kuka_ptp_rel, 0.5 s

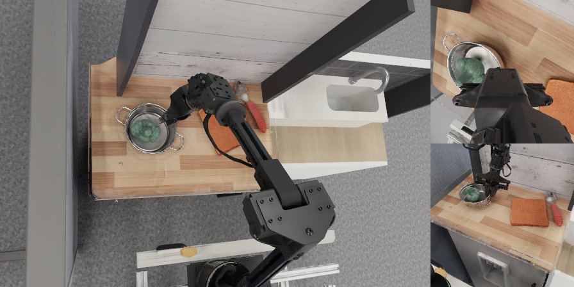R joints 8 25 12 19 60 -30, 331 87 30, -12 25 -96, 42 -86 -28, 5. Camera 146 251 716, 18 -34 -92, -5 -94 34

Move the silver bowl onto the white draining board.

PTP_REL {A1 0.10, A2 -6.25, A3 -0.81, A4 -0.84, A5 6.10, A6 1.71}
GRIP(0.0)
